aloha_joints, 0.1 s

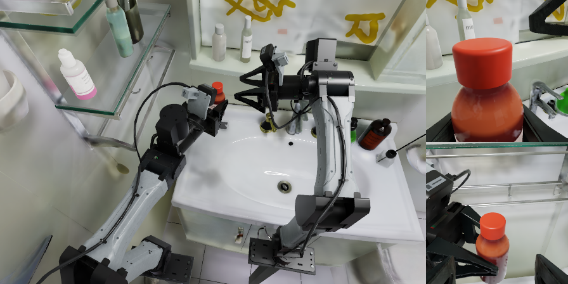R joints 6 89 113 -71 -73 -46, 312 -71 454, 31 93 -21, 95 -31 1, 61. L joints -14 63 59 3 10 0, 330 -11 394, 79 -62 -3, -62 -79 1, 42. Camera -144 29 881, 57 -3 -82, -7 -100 -1
[-0.252, 1.100, 1.030, 0.044, 0.180, -0.001, 0.43, 0.112, 1.547, 1.976, -1.244, -1.280, -0.799, 0.63]

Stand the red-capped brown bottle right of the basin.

[-0.252, 1.100, 1.030, 0.044, 0.180, -0.001, 0.29, 0.172, 1.501, 1.879, -1.073, -1.232, -0.660, 0.62]
